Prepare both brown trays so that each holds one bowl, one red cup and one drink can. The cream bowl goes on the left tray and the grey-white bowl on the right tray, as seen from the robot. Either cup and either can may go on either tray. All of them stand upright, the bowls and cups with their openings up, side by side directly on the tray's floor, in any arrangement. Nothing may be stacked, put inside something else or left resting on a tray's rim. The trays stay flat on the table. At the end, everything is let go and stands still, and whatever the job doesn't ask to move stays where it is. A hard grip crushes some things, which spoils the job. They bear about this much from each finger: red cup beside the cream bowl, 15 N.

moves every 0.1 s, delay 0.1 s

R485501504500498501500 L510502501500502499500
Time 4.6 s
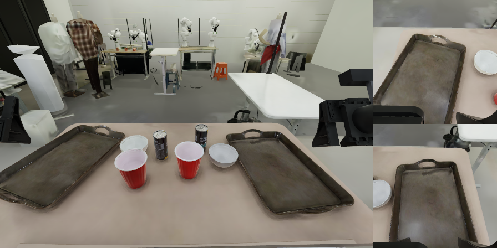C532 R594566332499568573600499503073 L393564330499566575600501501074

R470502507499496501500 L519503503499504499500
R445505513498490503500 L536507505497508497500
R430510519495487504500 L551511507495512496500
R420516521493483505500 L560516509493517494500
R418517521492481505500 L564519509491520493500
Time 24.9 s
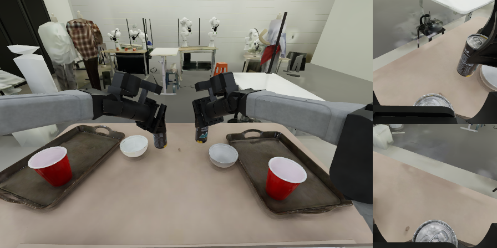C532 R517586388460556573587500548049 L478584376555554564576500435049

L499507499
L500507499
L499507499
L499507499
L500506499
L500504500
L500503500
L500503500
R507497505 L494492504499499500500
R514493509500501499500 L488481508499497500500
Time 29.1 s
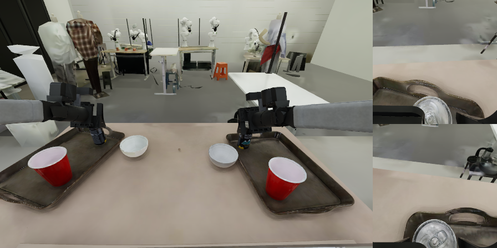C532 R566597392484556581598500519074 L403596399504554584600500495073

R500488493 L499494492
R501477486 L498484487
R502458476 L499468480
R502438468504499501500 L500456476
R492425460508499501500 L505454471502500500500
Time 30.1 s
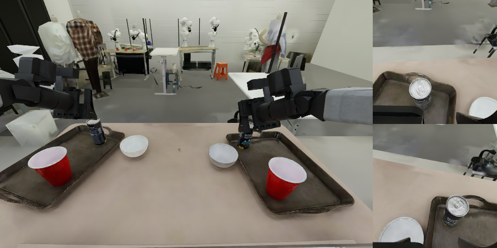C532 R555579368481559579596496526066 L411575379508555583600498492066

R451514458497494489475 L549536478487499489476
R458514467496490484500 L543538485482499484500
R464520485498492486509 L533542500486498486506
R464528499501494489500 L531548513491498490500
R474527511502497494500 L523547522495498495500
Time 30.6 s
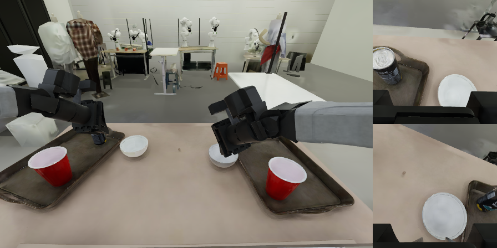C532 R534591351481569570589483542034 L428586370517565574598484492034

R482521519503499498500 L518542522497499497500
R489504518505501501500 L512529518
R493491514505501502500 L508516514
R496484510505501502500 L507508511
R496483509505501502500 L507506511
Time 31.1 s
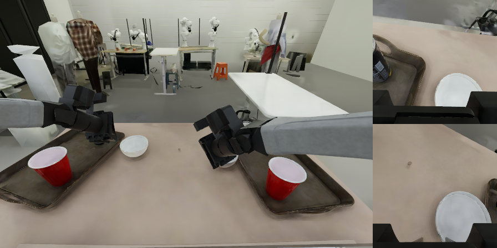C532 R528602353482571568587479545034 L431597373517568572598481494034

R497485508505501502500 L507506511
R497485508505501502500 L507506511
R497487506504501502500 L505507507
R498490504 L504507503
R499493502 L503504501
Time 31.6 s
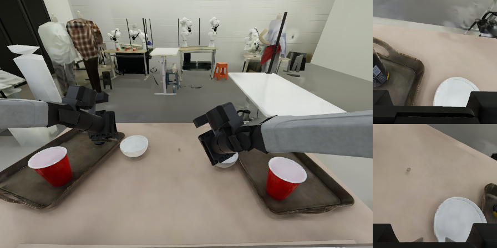C532 R527600355482569570588479543034 L432598376518567572598480495034

R499495501 L502500501
R499496500 L501498501
R499496500
R499497500
R500497500
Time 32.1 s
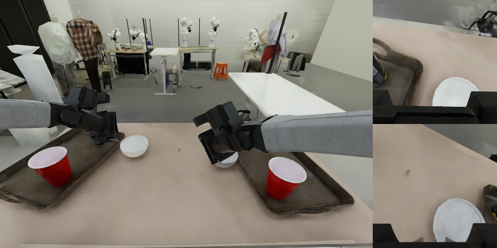C532 R527599356482568571588478543034 L433598376518567572598480494034

R500497500
R500497500
R500497500
R500497500
R500497500
R500497500
R499497499
R499497500
R500497500
R500498500
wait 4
R495506510 L501506511
R489511520 L501511523
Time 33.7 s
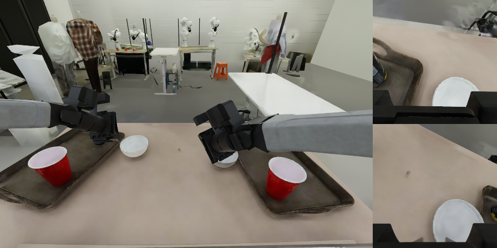C532 R527598356482567572588479543034 L433598377518567572598480494034

R492523525 L506521524
R501545522496500497500 L508529518
R510558511492500494500 L506527509
R511556505492499494500 L505522504
R507542500494499496500 L503510501
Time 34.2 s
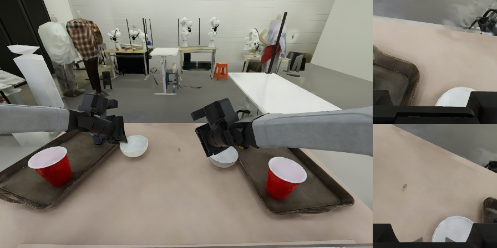C532 R524599365480563575589480541034 L436608384519567572598480494034

R505535496494498496500 L501505499
R507537493493499495500 L499506497
R507538493492499495500 L498506498
R507538492492499495500 L499506498
R507538492492499495500 L499506498
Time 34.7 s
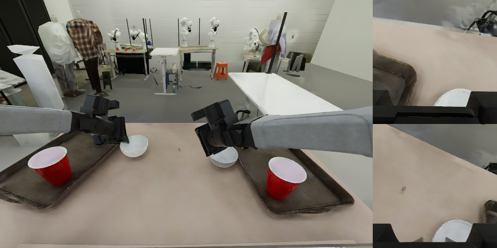C532 R524600366479562576589480541034 L437608385519566573598479493034

R508535493493499495500 L499506498
R506524495495499496500 L499506497
R503510498 L499505498
L499505498
R499496501501500500466 L498505498499500501466
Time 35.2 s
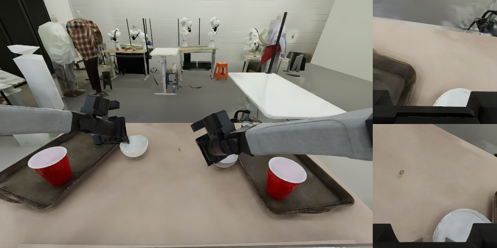C532 R526609364482568571588478543034 L437608385519566572598479493034

R500497501501500500466 L499504498499500501466
R500497501500500501481 L499503498499500501482
R500497501 L498503498
R499497501 L498503498
R500497501 L498503498
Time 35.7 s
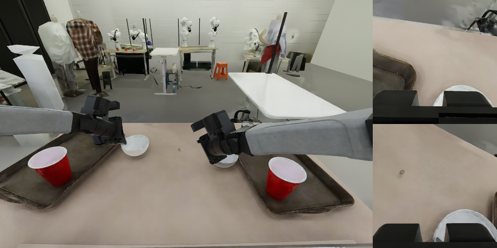C532 R526609364482568571587478544004 L437609385519566572598479493004

R498483501 L498489498
R497470500 L498475498
R495456502 L499461499
R491444505505501503496 L501446503503501499496
R489446509508501505496 L502447508507501498496
R489455509508501506496 L503450512510501497496
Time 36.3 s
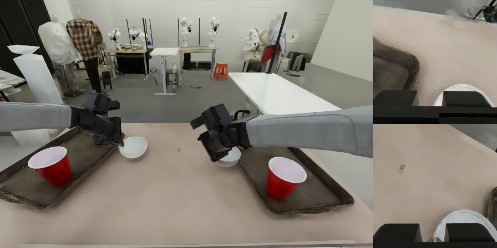C532 R527605362484573566586477545004 L436608381517574565598481496004

R493465505507501505496 L503454512510501497496
R493470503506501504496 L503455512510500497496
R494470503506501504496 L503454512510501497496
R493470503506501504496 L503454512510501497496
R495471504506501504496 L503458510509501498496
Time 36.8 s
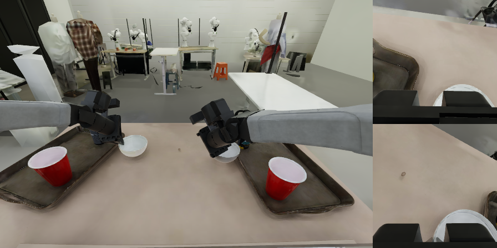C532 R526602363483572568587478545004 L436605382517573567598481495003

R496477504505501503496 L502468506507500498496
R498488502503501501496 L501484503503500499496
hold
R499506498 L500509499
R499507498 L500511499
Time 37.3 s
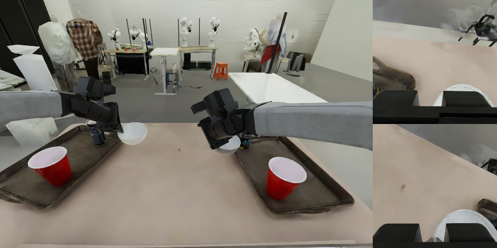C532 R525594365482567572588479542004 L437593384519566573598479493003

R499507498 L500510499
R500507499 L500509499
R501507499 L500510499
R501506499 L500509499
R501507499 L500509499
R501506499 L500509500
R501506499 L500509500
R501506499 L500507500
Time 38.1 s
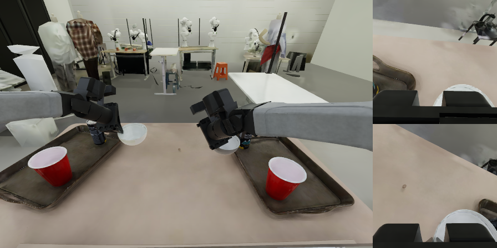C532 R525594365482567572588478542004 L437594384519567572598479494003

R501506499 L499503500
R501506499
R501506499
R501506499
R501506499
R507498498 L489491498
R514491497499502500496 L478484496
R529480496499505500496 L459471488501498500496
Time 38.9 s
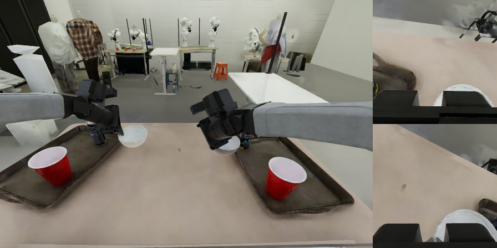C532 R525594364482568571588478543004 L436597383518569570598480494003

R541466497501508501496 L441457484503496499496
R557455501503513503496 L427444479504494499496
R566447505506516504496 L425439477505493499496
R571457506507518504496 L426450478505493499496
R571471507506519503496 L427464480503494499496
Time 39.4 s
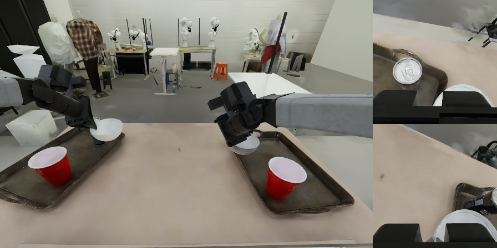C532 R543589363492571570592478532004 L412583378512569572598480503003

R569491511504518501496 L425489487501494500496
R565501517503517501496 L424505495500495500496
R559511521503514501496 L429522501500496500496
R553519526504512501496 L435537506
R539532522502507501496 L449560506
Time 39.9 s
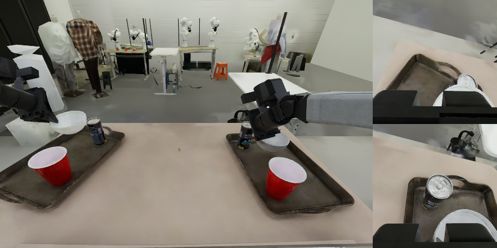C532 R569589370508567573597478509004 L379578378502565576597480514003

R528546516498503500496 L461577502495503498496
R515547506496500499496 L479574497494503498496
R506538503497498499496 L492562494495503497496
R502524501498497500496 L499542493497503498496
R502516502 L500529494
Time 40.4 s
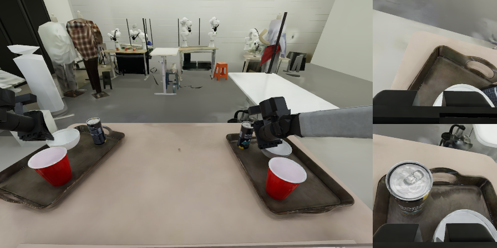C532 R577605375513568573598478503004 L366602381502567574597480515003

R503509502 L499519494
R503506501 L499515493
R504504501 L498513492
R504503501 L498513493
R504503501 L498512493
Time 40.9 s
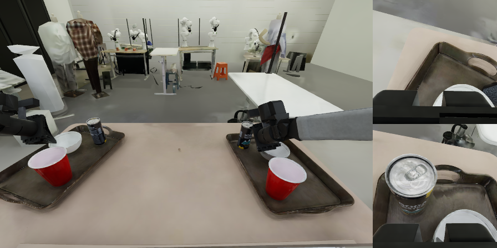C532 R577607375512568573598479504004 L366605381503566575597480513003

R504503501 L498512493
R504502501 L498511493
R503502501 L498507496
R501501500500500500530 L499503498500500500530
R499500500500500500530 L500501499500500500530
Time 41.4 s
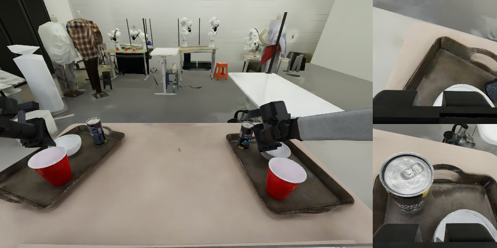C532 R578608375511568573598479505007 L366608379504567574597479513006

R499500500500500500524 L500501499500500500524
hold
hold
hold
hold
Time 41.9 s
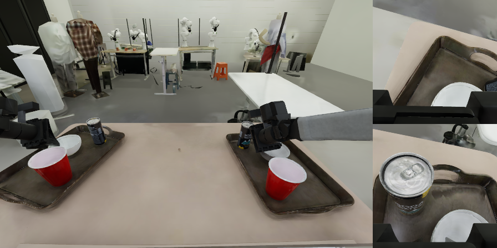C532 R578608375511568573598479505034 L366608379505567574597479513034

hold
R498487499 L498486500
R496474499 L496473500
R494451501 L494451500
R490424509507501501500 L491425508506500502500
R490413502510501502500 L492413501509500503500
R491412489512501503500 L495411489511500503500
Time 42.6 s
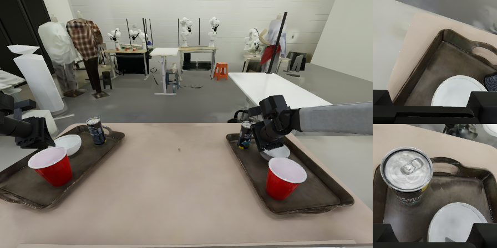C532 R579603372513575565597477507034 L365604375506574567596478516034

R495426476511501503500 L501425478510500503500
R499442471511502503500 L505440473510500503500
R501463477508502502500 L507463478506501502500
R501482485504502501500 L506482487503501501500
R499490493 L503490495
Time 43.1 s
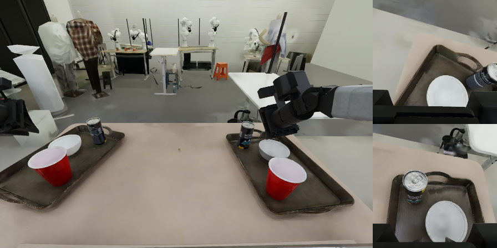C532 R578584364511569572597478506034 L365584367504568573597479514034

R498490494 L502491496
R498488496503502501500 L501487498
R498487496503502501500 L501486498
R499488496 L501487499
R500489497 L501488499
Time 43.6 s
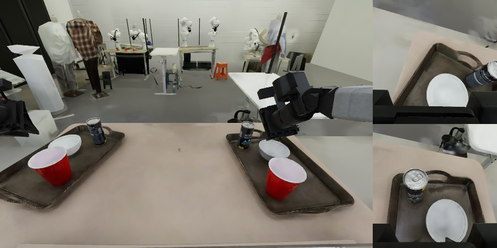C532 R577583363512569572597478505034 L365584367504568573597479514034

R501492498 L501492499
R500498499 L501497499
hold
R499502500
hold
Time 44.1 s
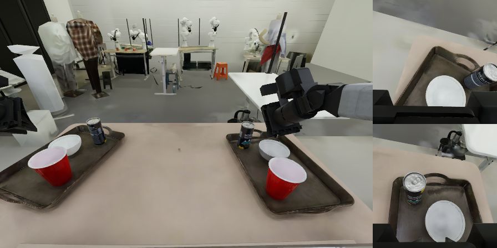C532 R578581363512567573598478504034 L366581366504567574597479513034

hold
hold
hold
hold
hold
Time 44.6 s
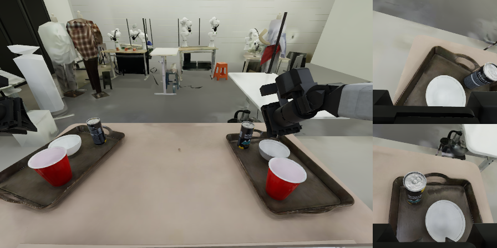C532 R577581362512567573598478504034 L366581366504567574597479513034

hold
hold
hold
hold
hold
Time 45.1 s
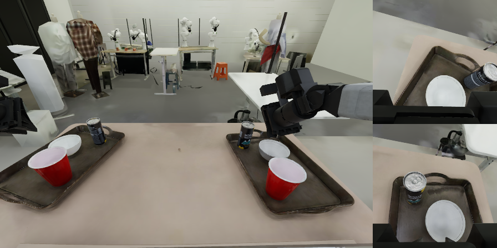C532 R577581362512567573598478504034 L366581366504567574597479513034

done
